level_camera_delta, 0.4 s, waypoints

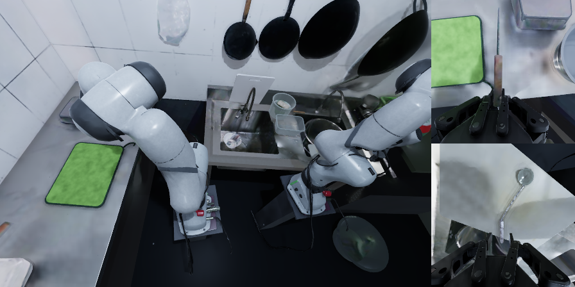R 915 907 605, -20 93 31, -88 -3 -47, 46. L -436 862 631, -21 98 4, 16 0 99, 22. Camera 1274, 7 83 55, 100 -8 0

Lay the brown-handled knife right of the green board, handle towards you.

R500500500500500500499 L468540508500487499478
